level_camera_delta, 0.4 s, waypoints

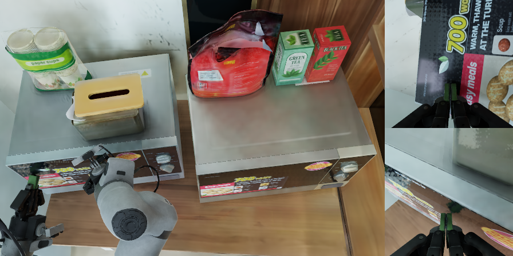R -318 884 357, -46 64 62, 79 -2 61, 0. L -529 915 337, 22 -42 88, 9 91 40, 0. Camera 1122, -5 88 48, 100 6 0

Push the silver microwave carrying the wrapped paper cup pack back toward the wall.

R508494539504506499501 L501498534498500500501
